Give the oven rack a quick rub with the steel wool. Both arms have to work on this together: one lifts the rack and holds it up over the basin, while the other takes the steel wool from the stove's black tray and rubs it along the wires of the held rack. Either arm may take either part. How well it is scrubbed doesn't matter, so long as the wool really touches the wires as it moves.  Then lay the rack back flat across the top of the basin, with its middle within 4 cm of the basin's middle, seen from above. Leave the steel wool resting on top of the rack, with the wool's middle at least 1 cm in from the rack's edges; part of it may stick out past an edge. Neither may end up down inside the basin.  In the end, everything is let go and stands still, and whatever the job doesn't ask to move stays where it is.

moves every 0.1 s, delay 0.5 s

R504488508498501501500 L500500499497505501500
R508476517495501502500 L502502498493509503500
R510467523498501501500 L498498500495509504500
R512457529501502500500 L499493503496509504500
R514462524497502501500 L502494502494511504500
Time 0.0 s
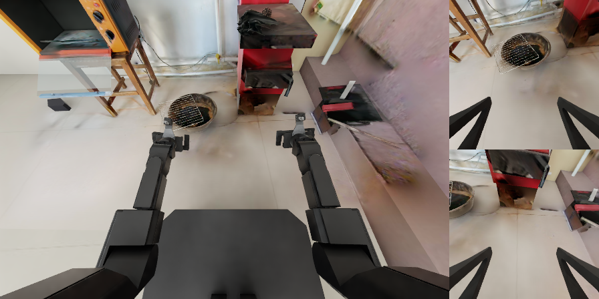C560 R574629347507553585599488500099e581607230 L444634345494557582599513498099e434607228

R513468521498502502500 L502494502495510503500
R514464524499502501500 L499494503496509503500
R514466523496502501500 L501495501495511503500
R513467523498501501500 L501497501495510504500
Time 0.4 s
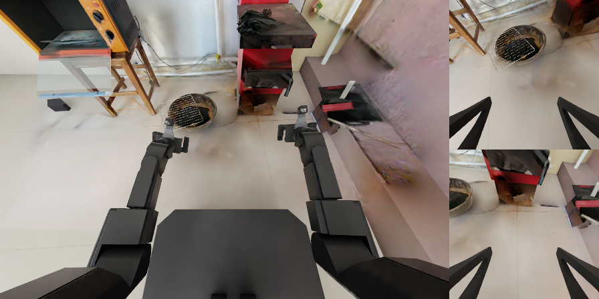C560 R576623351508561579599489499099e581606237 L444636343501565576598516485099e429605230

R514467523498501501495 L498498502494509504500
R515472521495502501495 L501499501493511503500
R513473521496502501500 L499500501494509504500
R513469523497502502500 L496502500493508504495
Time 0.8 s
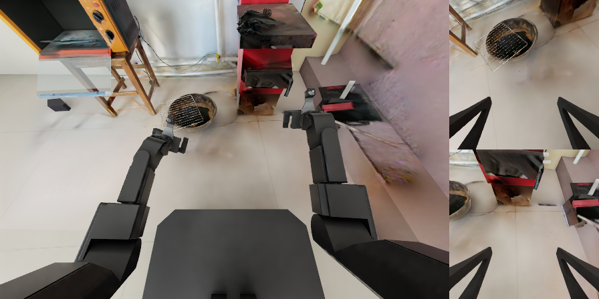C560 R579610359508566574600492497099e583602248 L445635342510573568593518467099e423602234

R515471521495502502500 L499503498492510503495
R515473521496502501500 L498502500494509504500
R515470522496502501500 L496502501494509504500
R514472521494502502500 L499503499492510504500
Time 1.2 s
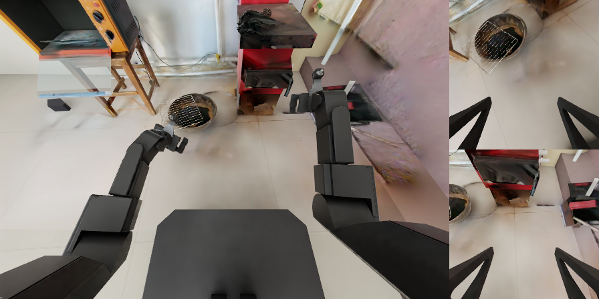C560 R582601366508570571600493496094e585597259 L446634342515578561587519455099e418600237

R513472520496502502500 L498503500493508504500
R514470521496502502500 L497501501493509503500
R514472520494502502500 L498503498492510503500
R514473520495502501500 L495503500493508504500
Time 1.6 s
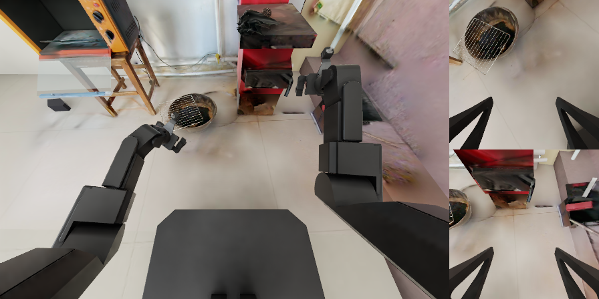C560 R585591372508575565600495494094e586590270 L446634341519584551579517442095e414596242

R513471520496502501494 L497502500493508504500
R513473520494502501494 L498503499492510504500
R512475518494501501500e512462522 L497502500493509503500
R513471519495501501500e513458522 L494502500493508504495
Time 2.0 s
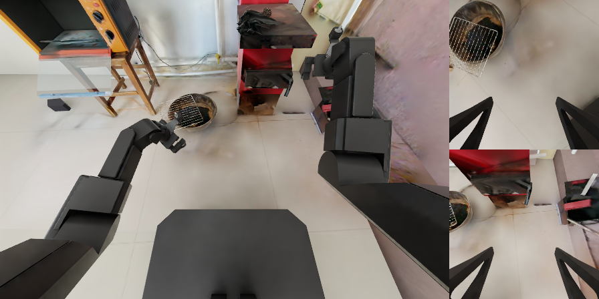C560 R589580380508581559600497491094e588579282 L447635340522590538568514428095e411592249

R516475517494502500500 L495503498492508504495
R514477517494503501500 L497503499493508503500
R508485511496502501500 L497502501496504502500
R508490507496501500500 L496503500496503502500
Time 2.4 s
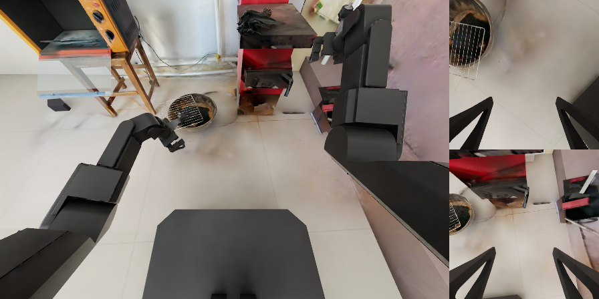C560 R591570387506584554600499490088e589568290 L447634339522593528559510420095e409589254

R509492507496501500500 L497503498496504502500
R509487508497501500500 L497502500496504502500
R509483507498501500500 L497500501497503501500e493488510
R508488505 L497501500497502501500e492488509
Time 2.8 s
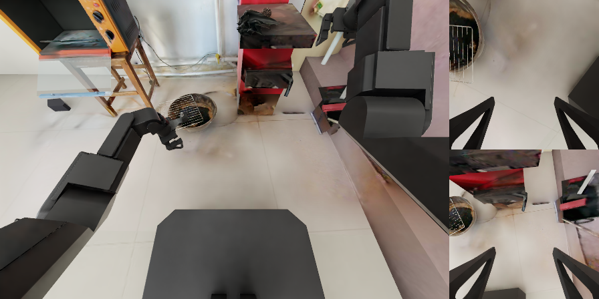C560 R595561393506586550599500488088e591556297 L447635339521596519549506413090e409586260

R508493504 L493502499498503503500
R508494504498501499500 L495502500498502501500
R508491504e506479504 L498502500498502501500
R508489504498501500500 L498501500497502501500
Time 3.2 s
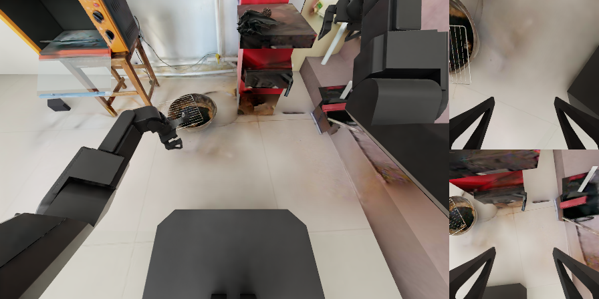C560 R596558395505588546599501487088e591549300 L448635338521597513545503410090e408584262

R509491502
R508495501 L499501501e496493505
R506498500 Le496494503
R506498499 L496501500
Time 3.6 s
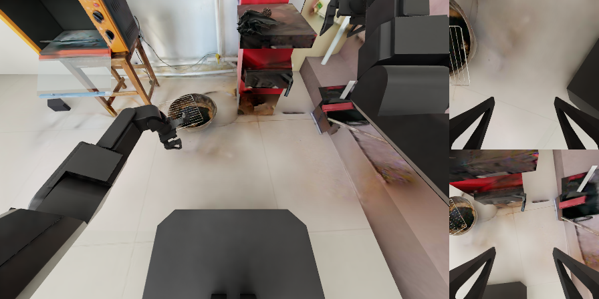C560 R596557397505589544599500487088e591544302 L447635338519598511541502409090e407581265

R505496499 L496500501
R505496500 L497500502
R505496500 L497500501
R505496500 L497500501
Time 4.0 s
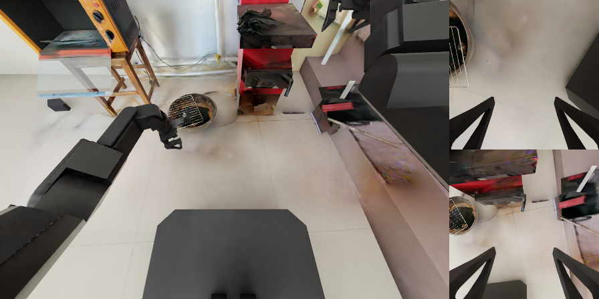C560 R597555398505590543599501487088e592540303 L448636337519598508540500408090e407580266

R505496500 L497500501
R506496499 L497500501
R505496500 L497500501
R506496500 L497500501
R505496500 L498501500
R505496500
R505496500
R505496500
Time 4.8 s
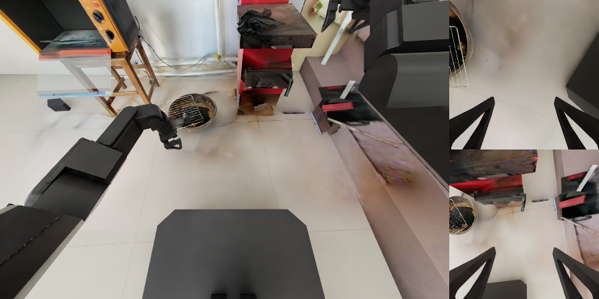C560 R597555398505590543599501487088e592540303 L447635338519598508540500408090e406579266

R505496499
R505496499
R504497500
R502497500
R502497500
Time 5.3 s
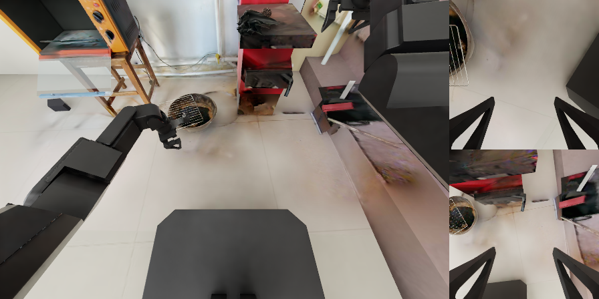C560 R597555398505590543599501487088e592540303 L447635338518598508540500408090e406579266

R502497500
R502498500
R502498500
R502498500
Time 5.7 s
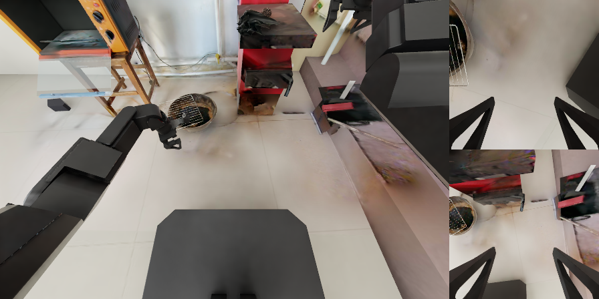C560 R598555398506590543599500486088e592540303 L447636338519598508540500408090e406579267

R502498500
R502498500 B504502500
R502498500 B509503499
R502498500 B514505500
R501498500 B518506500
B521507500
B522507500
B522507500
B522507500
B521507500
B521508500
B521508500
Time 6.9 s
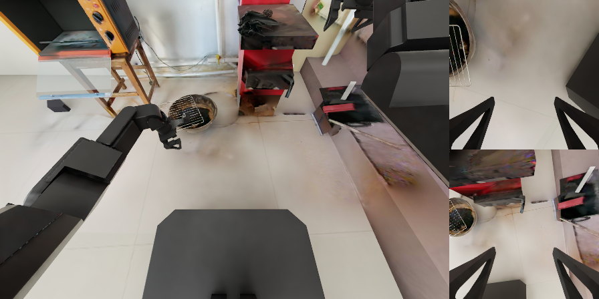C560 R596554403506590543599500487088e590539308 L444635343518598508541500409090e404578271

B521508500
B522507500
B522507500
B522507500
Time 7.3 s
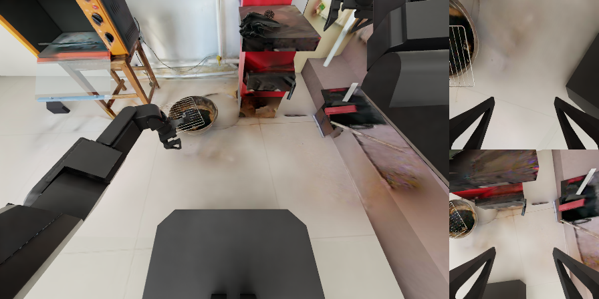C560 R598554403506590543599500486088e592539307 L446635343519598508540500408090e405578271

B522507500
B522508500
B522508500
B521508500
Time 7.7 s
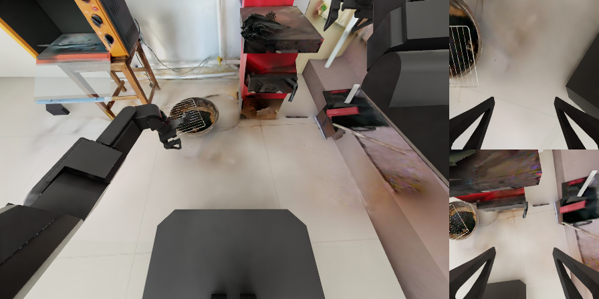C559 R595552404505590543599500487088e591537309 L444633342518598508541500409090e405577270

B521508500
B521507500
B521507500
B522507500
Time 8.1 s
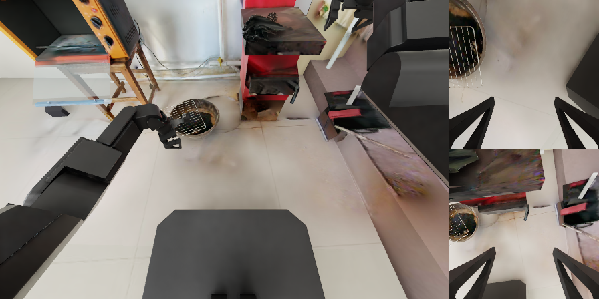C559 R599554403506590543599500486088e593539308 L447635343518598508540500408090e407578271

B522507500
B522507500
B522508500
B522508500
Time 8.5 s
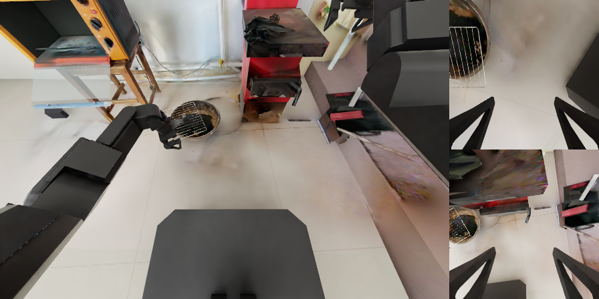C560 R595554401506590543599500485088e588539306 L442636342519598508539500408090e401579271

B521508500
B521507500
B521507500
B522507500
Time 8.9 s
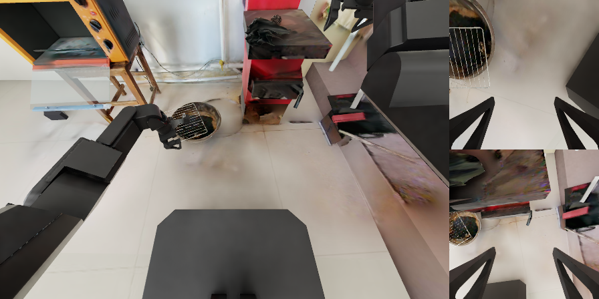C560 R598553403506590543599500486088e592538307 L446634343519598508540500408090e405577272

B522507500
B522508500
B522508500
B522508500
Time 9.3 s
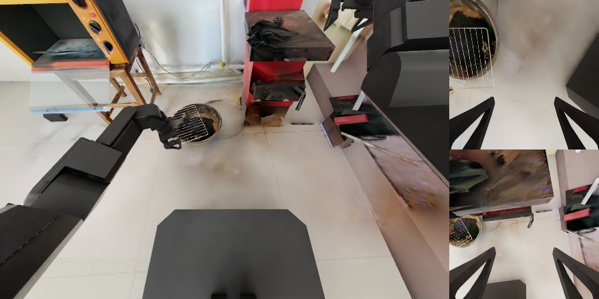C560 R597554401506590543599500486088e591539306 L445635341518598508540500408090e404579270

B521507500
B521507500
B521507500
B521507500
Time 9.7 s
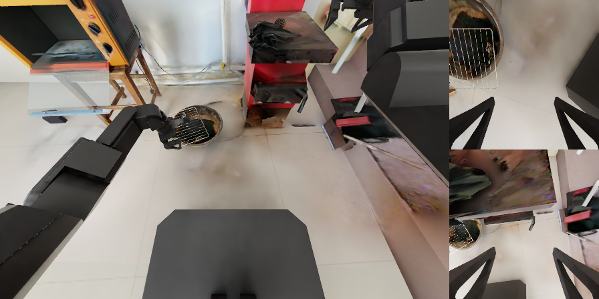C560 R597555402506590543599500486088e591540306 L445637342518598508540500408090e404580270

B522508500
B522508500
B522508500
B522508500
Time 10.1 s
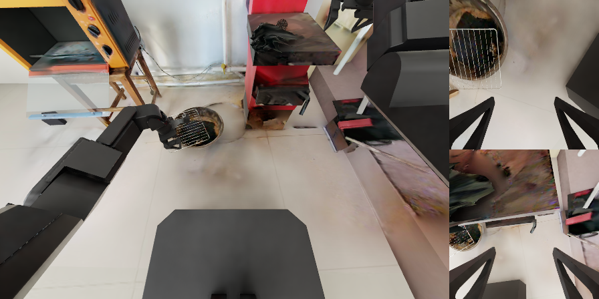C561 R600555400506590543599500486088e594540305 L448636340519598508540500408090e407579269

B522507500
B522507500
B521507500
B521507500
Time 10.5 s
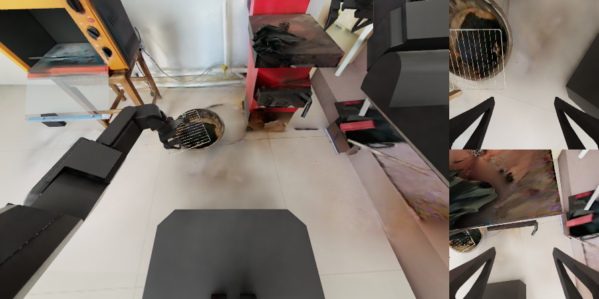C559 R597553404506590543599500485088e590538309 L444634345519598508539500408090e403577274

B521508500
B521508500
B522508500
B522507500
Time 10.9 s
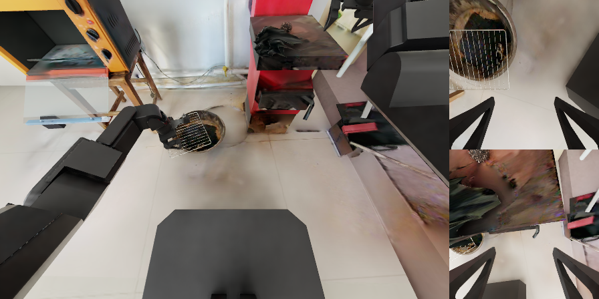C560 R598559403506590543599500487088e593544308 L447640342518598508541500409090e407583271

B522507500
B522507500
B522507500
B522508500
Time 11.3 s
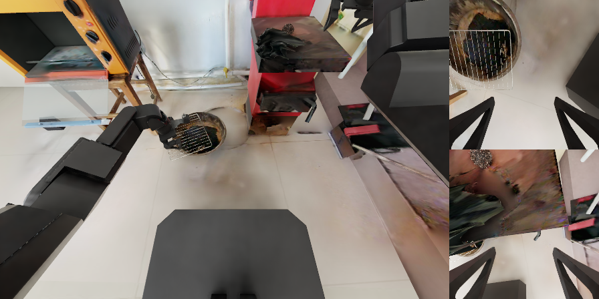C560 R598552403506590543599500486088e593537308 L446634342518598508540500409090e406577271

B521508500
B521508500
B521507500
B521507500
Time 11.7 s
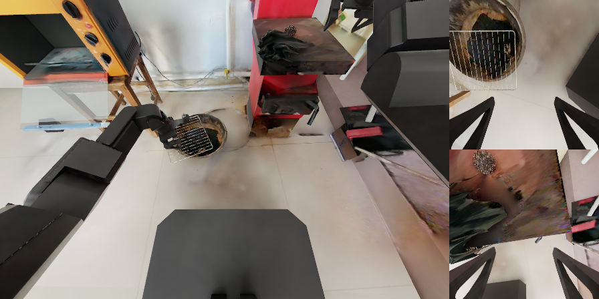C559 R597554404506590543599500486088e591539308 L445635344518598508540500408090e405579272

B522507500
B522507500
B522508500
B522508500
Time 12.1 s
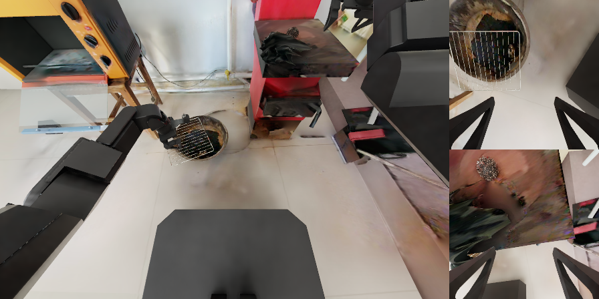C560 R596553402506590543599500486088e591538307 L445635342518598508540500409090e404578270

B522508500
B522507500
B522507500
B521507500
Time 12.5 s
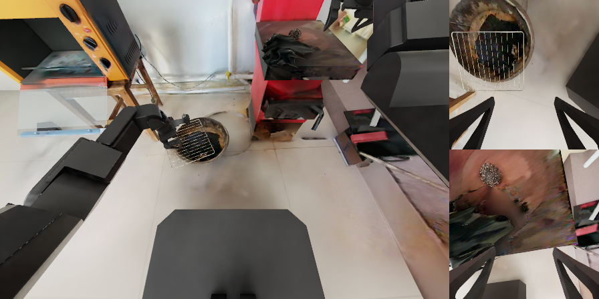C560 R599550400506590543599500486088e593535304 L447632340519598508540500408090e406575269

B521507500
B521508500
B521508500
B522508500
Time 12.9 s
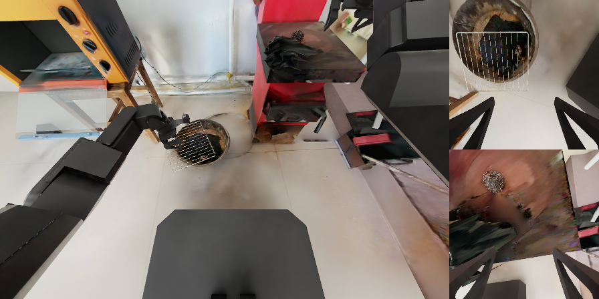C559 R599552403506590543599500486088e593537307 L447634343519598508540500408090e407577272

B522507500
B522507500
B522507500
B522507500
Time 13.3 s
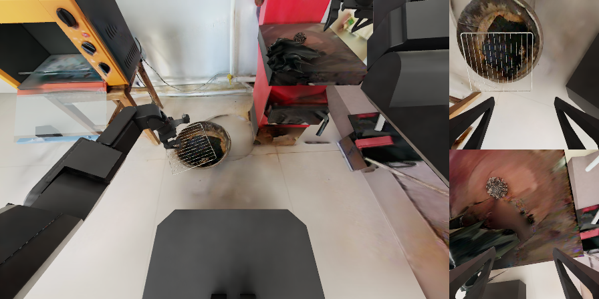C560 R597555400506590543599500487088e592540304 L445636339518598508541500409090e405580267

B521508500
B521508500
B521508500
B522507500
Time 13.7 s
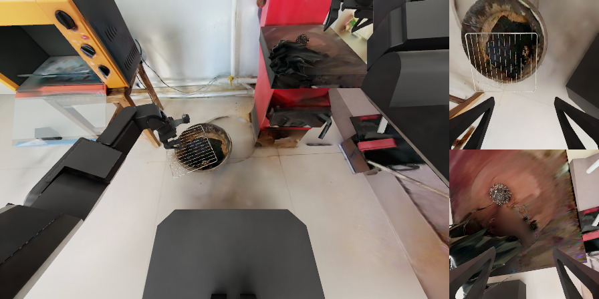C560 R594555402506590543599500487088e589539307 L443636342518598508541500409090e403579270

B522507500
B522507500
B522507500
B521508500
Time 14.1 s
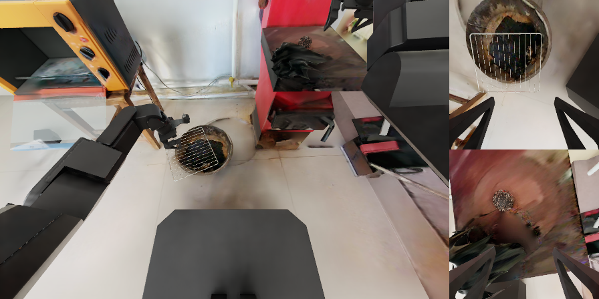C560 R596554402506590543599500487088e591539307 L445636341518598508541500409090e405579269

B521508500
B521508500
B522507500
B522507500
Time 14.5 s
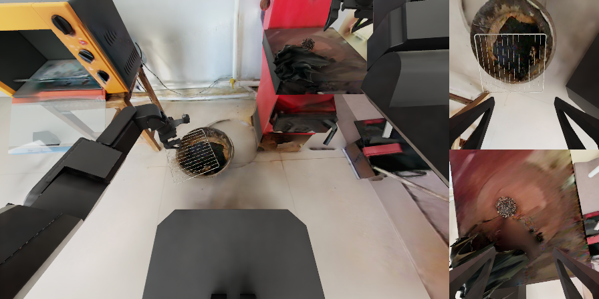C560 R595554395506590543599500486088e590539300 L444636335518598508540500408090e403579263

B522507500
B522507500
B522508500
B521508500
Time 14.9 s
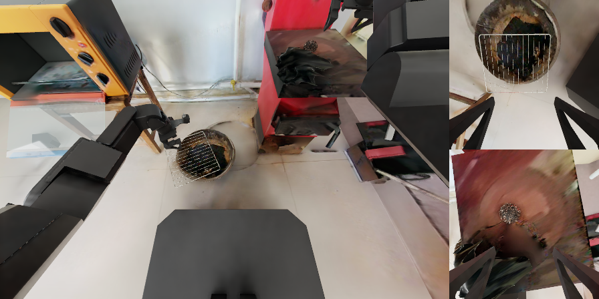C560 R595554400506590543599500486088e590539305 L443635340518598508540500408090e403579268

B521508500
B521508500
B521507500
B522507500
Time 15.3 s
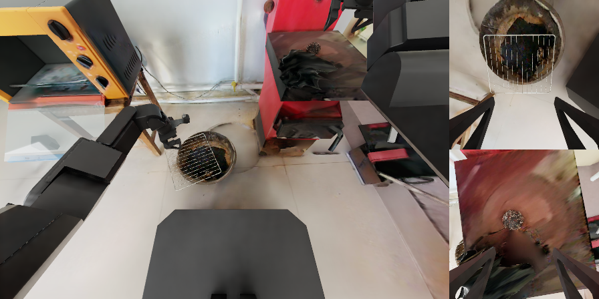C560 R598554400506590543599500486088e592539305 L446635340519598508540500408090e405579269

B522507500
B522507500
B522507500
B517506500
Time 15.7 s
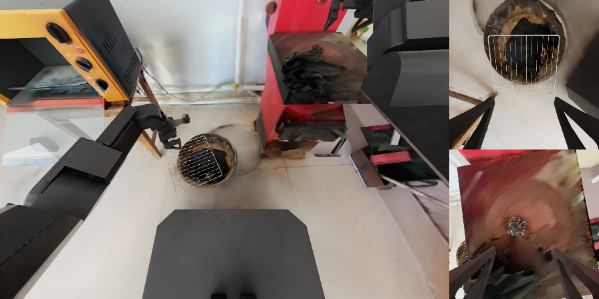C559 R598551402507590543599500484088e591536307 L445632345519598508539500408090e403576274

B512505500
B507503500
hold
hold
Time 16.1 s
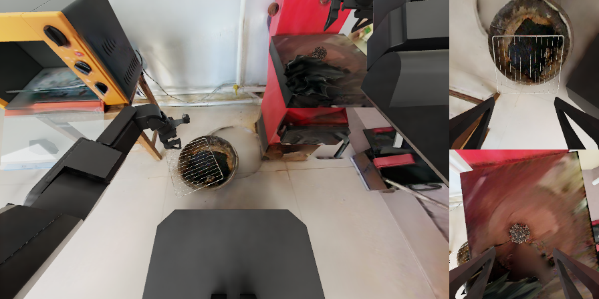C560 R597554400507590543599500483088e588539305 L443635345519598507537500407090e401579274

hold
R499510502500500500495
R498517504500500500494
R498524502
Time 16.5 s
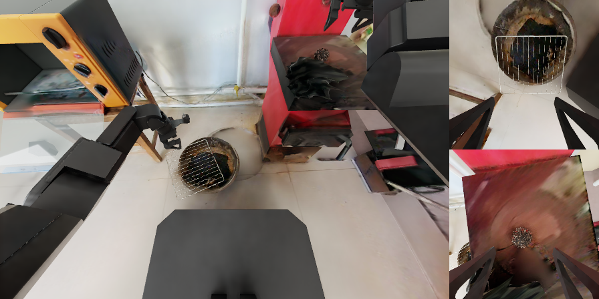C559 R598554401506590543599500486088e593539306 L446635341518598508540500408090e406579270

R497522500
R495519500
R495521500
R495523500
R495524499497499500500
R495525498496499500500
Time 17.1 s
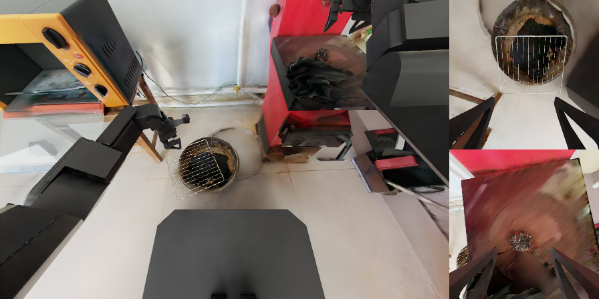C559 R599556403506589546599501486082e593539306 L446635341518598508540500408090e406579270

R495525498496500500500
R495524498497500500500
R495521498
R497519497497499500500
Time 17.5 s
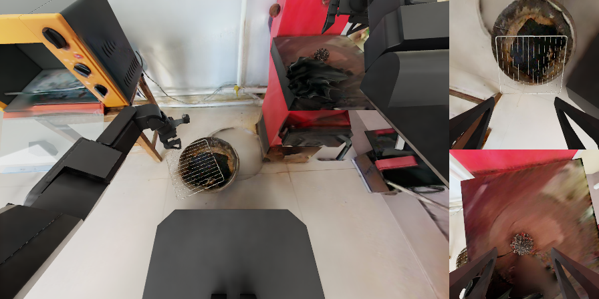C559 R598558404506588546599501486082e592539306 L446635341518598508540500408090e406579270

R497515497
R498514498
R498513498
R498512497
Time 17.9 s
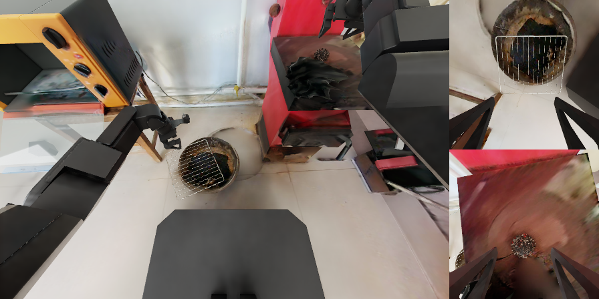C559 R598561405506589546599501486082e592540306 L446635341518598508540500408090e406579270

R497510498
R497510498
R497510498
R497510498
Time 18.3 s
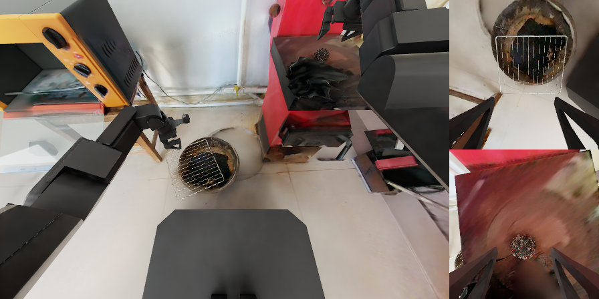C559 R598562405506589545599501486082e592540306 L446635341518598508540500408090e406579270

R498510498
R498510498
R497510498
R498510498
R497510498
R497510498
R497510498
R497510498
R498510498
R498510498
R497510498
R498510498
R498510498
R498510498
R497510498
R498510498
R496520497
R496529495
R495534494
R495525496
R495515499
R496511500
R497515498
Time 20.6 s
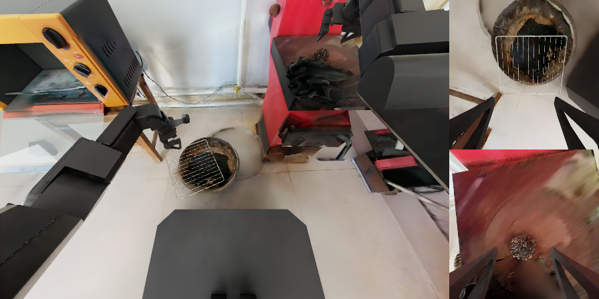C559 R598566404506589544599500486082e592541306 L446635341518598508540500408090e406579270

R497517498
R497517498
R497514498
R497515497
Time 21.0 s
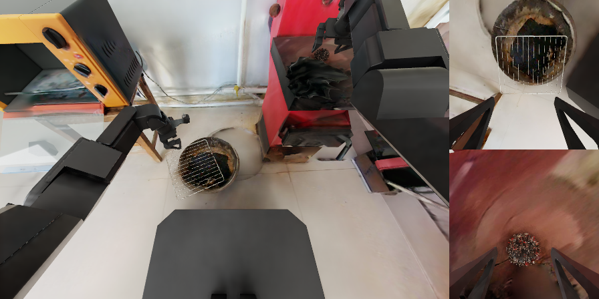C559 R597572404506590544599500487082e591545305 L446635341518598508540500408090e406579270

R497517497
R497516497498500500495
R497514497498500500495
R497512497498500501492
